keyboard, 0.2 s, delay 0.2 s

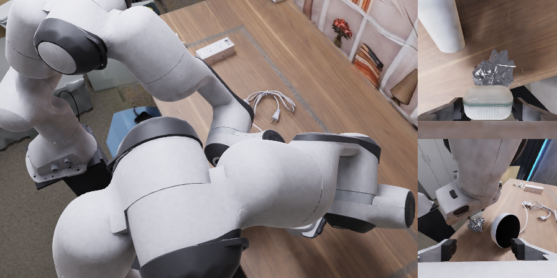R 205 829 330, -60 71 38, 54 0 84, 77. L 47 935 377, -34 94 -4, 9 0 -100, 60. Camera 1004, 0 86 51, 100 0 0

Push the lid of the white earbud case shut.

L> x6
